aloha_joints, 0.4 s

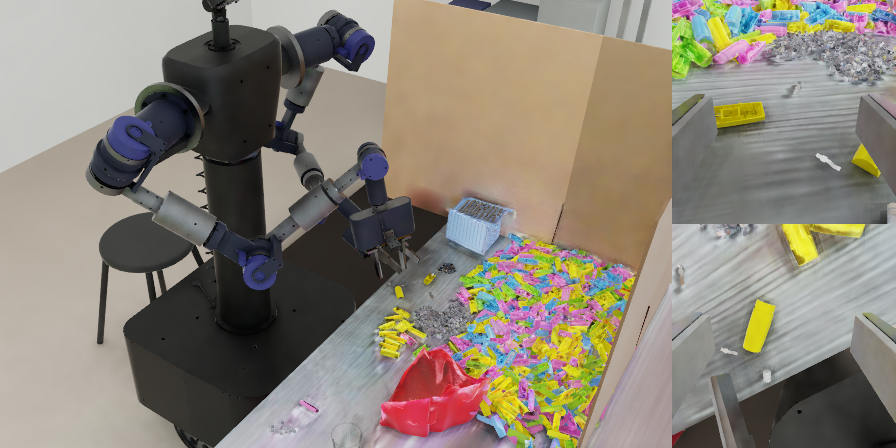R joints 145 -104 -111 -74 1 118 73, 460 -9 101, 25 -2 -97, -51 -85 -12, 61. L joints 102 115 -63 -90 86 31 -67, 450 91 49, 94 -20 -28, -20 -98 4, 61. Camera 1207 -1361 1287, -46 68 -56, 83 56 0
[1.780, 2.000, -1.096, -1.562, 1.496, 0.544, -1.173, 0.68, 2.531, -1.817, -1.937, -1.297, 0.025, 2.066, 1.273, 0.68]

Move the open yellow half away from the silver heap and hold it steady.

[1.671, 1.997, -1.040, -1.431, 1.656, 0.874, -1.401, 0.66, 2.554, -1.794, -1.979, -1.289, 0.088, 2.072, 1.318, 0.67]
